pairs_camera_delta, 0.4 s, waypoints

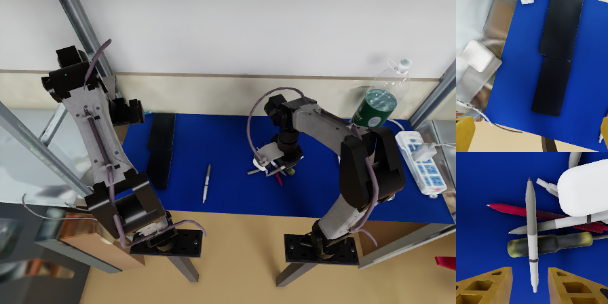R 182 24 862, 8 52 85, -45 -75 49, 25. L -296 -82 708, -8 16 98, 98 -18 11, 94. Camera 828, -1 -54 -84

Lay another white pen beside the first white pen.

R: position x=+2 y=+5 z=+10 rotation rx=-0.8 ry=-2.1 rz=-2.1 grip=-1 | L: position x=+0 y=+0 z=+0 rotation rx=-0.1 ry=-0.1 rz=+0.0
